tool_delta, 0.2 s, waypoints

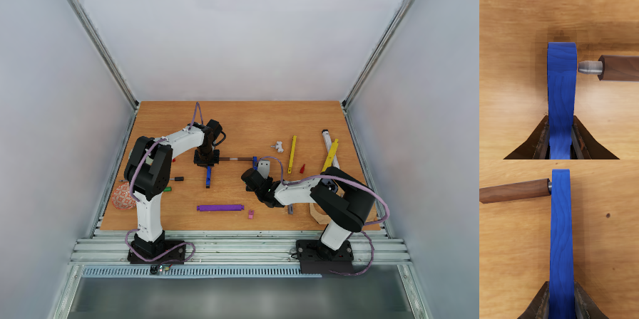R 68 832 400, -11 70 70, 99 17 -1, 14. L -135 828 452, 0 100 0, 100 0 0, 14. Camera 858, 0 86 51, 100 0 0

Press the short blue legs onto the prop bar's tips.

R500500500500500500486 L500502500500500500486
